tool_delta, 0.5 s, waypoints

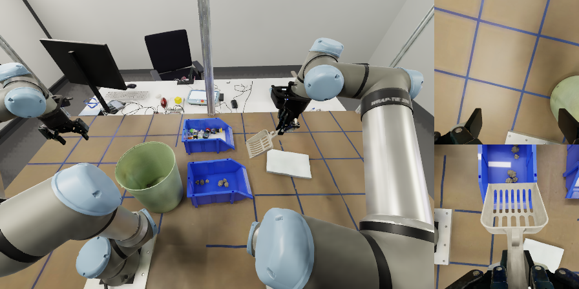R 237 492 492, -17 99 -2, -9 0 100, 21. L -616 538 495, 0 100 0, 97 0 26, 88. Camera 917, -2 76 65, 100 3 0

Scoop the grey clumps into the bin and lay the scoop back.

R488492499501500500479 L500500500
